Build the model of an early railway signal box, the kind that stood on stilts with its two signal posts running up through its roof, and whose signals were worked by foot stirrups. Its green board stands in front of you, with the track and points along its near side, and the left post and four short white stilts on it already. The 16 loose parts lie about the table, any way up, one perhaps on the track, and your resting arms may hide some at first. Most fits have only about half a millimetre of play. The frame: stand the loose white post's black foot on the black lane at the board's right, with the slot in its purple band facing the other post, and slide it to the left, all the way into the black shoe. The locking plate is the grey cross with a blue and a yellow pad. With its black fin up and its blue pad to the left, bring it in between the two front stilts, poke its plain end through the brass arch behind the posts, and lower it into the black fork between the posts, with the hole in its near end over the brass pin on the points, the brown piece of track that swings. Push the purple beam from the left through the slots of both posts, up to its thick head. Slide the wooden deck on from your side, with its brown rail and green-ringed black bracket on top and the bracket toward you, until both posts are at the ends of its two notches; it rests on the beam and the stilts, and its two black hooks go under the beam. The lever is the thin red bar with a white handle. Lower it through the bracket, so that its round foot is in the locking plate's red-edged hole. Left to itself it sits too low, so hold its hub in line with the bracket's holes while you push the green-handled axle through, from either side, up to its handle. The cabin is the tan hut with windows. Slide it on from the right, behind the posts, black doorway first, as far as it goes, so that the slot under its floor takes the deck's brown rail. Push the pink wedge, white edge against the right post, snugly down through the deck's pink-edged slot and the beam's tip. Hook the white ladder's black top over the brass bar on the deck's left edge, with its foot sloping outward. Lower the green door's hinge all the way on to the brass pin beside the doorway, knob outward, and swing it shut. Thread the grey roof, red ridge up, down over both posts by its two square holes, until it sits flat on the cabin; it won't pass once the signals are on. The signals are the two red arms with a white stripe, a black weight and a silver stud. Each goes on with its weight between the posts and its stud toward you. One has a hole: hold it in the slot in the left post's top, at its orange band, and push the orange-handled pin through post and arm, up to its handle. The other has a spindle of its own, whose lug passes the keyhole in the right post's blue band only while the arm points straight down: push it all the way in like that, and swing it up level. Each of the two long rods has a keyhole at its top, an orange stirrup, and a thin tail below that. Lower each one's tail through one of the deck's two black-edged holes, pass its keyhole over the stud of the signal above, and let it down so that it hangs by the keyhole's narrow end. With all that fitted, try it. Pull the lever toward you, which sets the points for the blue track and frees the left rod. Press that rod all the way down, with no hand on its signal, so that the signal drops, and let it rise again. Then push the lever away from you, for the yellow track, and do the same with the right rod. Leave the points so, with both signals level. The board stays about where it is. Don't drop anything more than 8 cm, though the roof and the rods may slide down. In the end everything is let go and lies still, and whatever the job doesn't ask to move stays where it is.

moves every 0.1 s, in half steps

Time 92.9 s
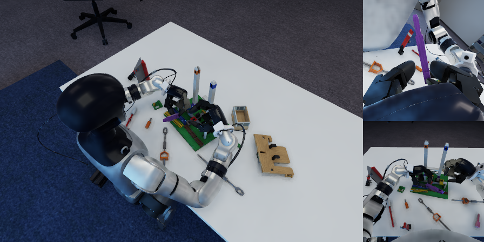C553 R506654372405526516500448586022e513664309 L496671388491550414596481478015e433661398

R550498511482528474500 L498486528508494506490
R547500509483526474500 L497474554515486511490
R536500508488522479500 L496472560516484512490
R538502509487522476500 L491484565515478514490
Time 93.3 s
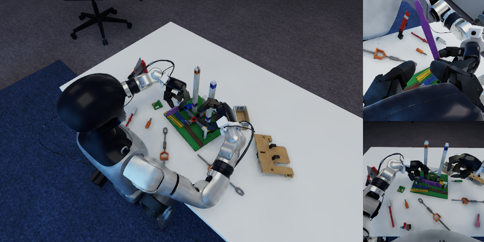C553 R514654373413542525505456590022e516659307 L495667396494556418598488484015e432657400

R540504513486526473500 L485494573519474516490
R531504508488520479500 L486498558514480513490
R531508510486520478500 L489502557515478511490
R538508514486524473500 L489504566518472513490
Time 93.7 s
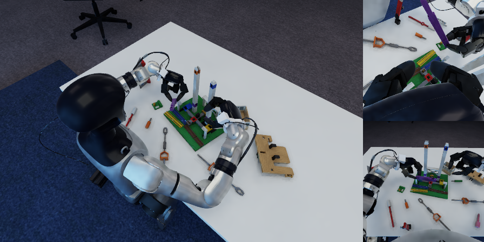C553 R519655375423556531510463592022e517656307 L493668407499564423600497496015e431654402

R545510517483528465500 L487504578524466514490
R545516517482528463500 L490506577526466515490
R545518517483528461500 L487510574526466515490
R548522516485528462500 L487514574528466516490
